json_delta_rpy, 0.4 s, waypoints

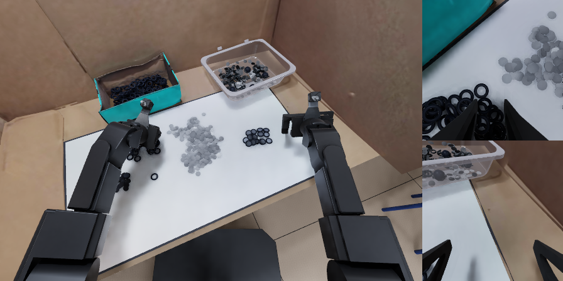R 604 -279 77, 84 -10 -53, -3 -99 14, 99. L 558 219 46, 55 -20 -81, -35 -94 -1, 32. Base. Camera 216 23 590, 50 0 -87, 0 -100 0

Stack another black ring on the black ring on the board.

{"right": {"position": {"x": 0.1, "y": 0.0, "z": 0.1}}, "left": {"position": {"x": 31.3, "y": 3.6, "z": -9.4}, "rotation": {"roll": -0.6, "pitch": -0.4, "yaw": 2.9}, "grip": 0.33}}
